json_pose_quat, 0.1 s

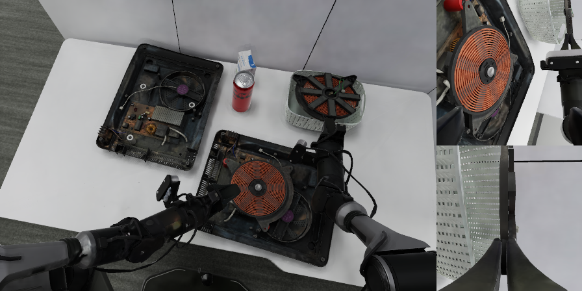R 469 -233 141, 97 1 -25, 25 -3 97, 3. L 228 -13 168, 58 -65 -50, 33 -38 87, 87. Camera 98 -27 859, 34 7 -94, 20 -98 0
{"right": {"position": [0.469, -0.233, 0.141], "rotation": [0.421, 0.566, 0.553, 0.443], "gripper": 0.003}, "left": {"position": [0.228, -0.013, 0.168], "rotation": [0.467, 0.810, 0.306, 0.180], "gripper": 0.087}}

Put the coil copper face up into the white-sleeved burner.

{"right": {"position": [0.468, -0.232, 0.143], "rotation": [0.422, 0.563, 0.553, 0.446], "gripper": 0.000}, "left": {"position": [0.228, -0.012, 0.168], "gripper": 0.088}}
